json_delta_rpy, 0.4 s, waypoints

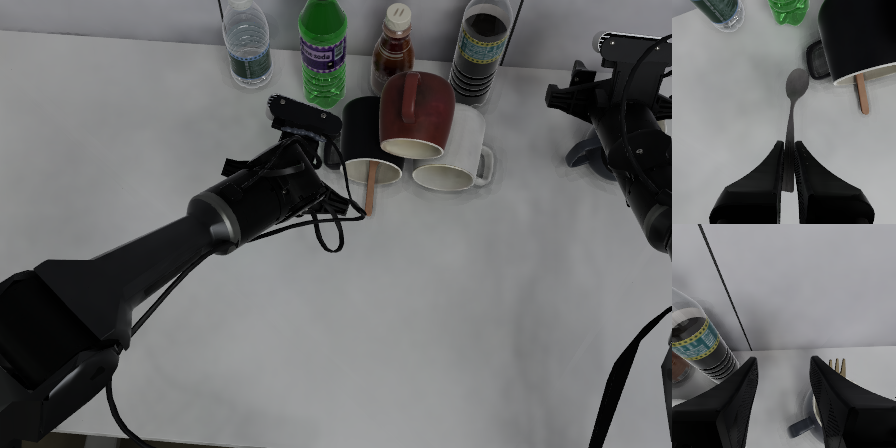R 573 -282 180, 86 2 -51, 1 -100 -3, 45. L 421 74 107, 39 9 -92, -18 -97 -17, 8. Camera 21 -24 948, 39 4 -92, 10 -100 0

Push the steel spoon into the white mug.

{"right": {"position": {"x": -0.2, "y": -68.7, "z": -43.7}, "rotation": {"roll": -3.3, "pitch": 9.4, "yaw": -0.5}, "grip": 0.46}, "left": {"position": {"x": -60.2, "y": -116.5, "z": 15.8}, "rotation": {"roll": -8.5, "pitch": -16.8, "yaw": 3.9}, "grip": 0.00}}
